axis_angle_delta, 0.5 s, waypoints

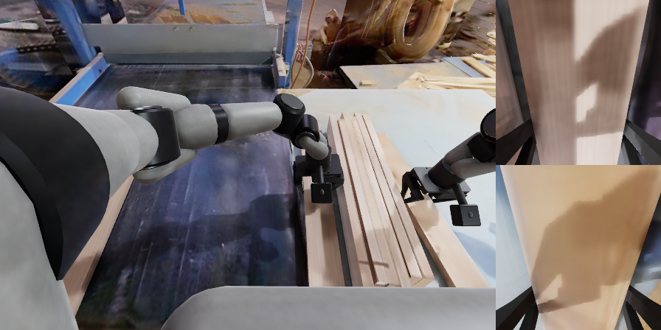R 429 -358 15, 12 6 -99, -5 100 5, 67. L 465 -118 11, -2 -17 -99, 11 98 -17, 67. Base. Camera 64 60 505, 70 0 -71, 0 -100 0

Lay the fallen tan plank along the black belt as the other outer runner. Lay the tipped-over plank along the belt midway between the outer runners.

right position: -0.3 0.0 5.7; rotation: 0.53 0.79 -0.31 1.3; gripper: 2.5
left position: -0.3 2.3 3.7; rotation: 0.97 0.21 0.09 2.9; gripper: 2.6
base: 0.0 0.0 0.0
